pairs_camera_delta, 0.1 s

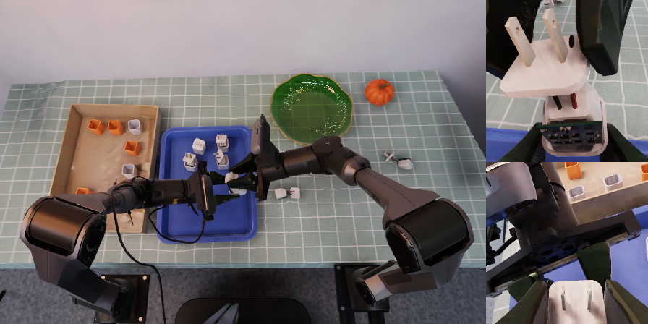R -21 35 763, -89 23 40, 7 -78 62, 29. L -26 67 822, 91 -1 41, 15 94 -32, 31. Camera 900, 0 -36 -93

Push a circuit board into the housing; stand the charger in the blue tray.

R: position x=-3 y=+4 z=+4 rotation rx=+6.5 ry=+3.8 rz=-3.6 grip=-29 | L: position x=-1 y=+0 z=+0 rotation rx=+0.0 ry=-0.1 rz=-0.1 grip=-31
